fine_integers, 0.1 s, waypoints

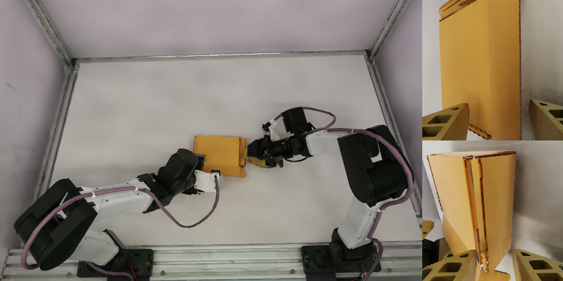R 293 -78 41, 3 82 -57, -7 -57 -82, 28. L 253 64 55, 56 -46 -69, -76 4 -65, 47. Camera -141 21 943, 49 2 -87, -1 -100 -3
29296,-7818,4050,-21788,930,79,2787,25314,6380,5512,-17169,21434,-11480,4741

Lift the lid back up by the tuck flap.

30205,-8146,4236,-21850,1047,-431,2680,25706,5192,7126,-16788,21964,-11991,4832
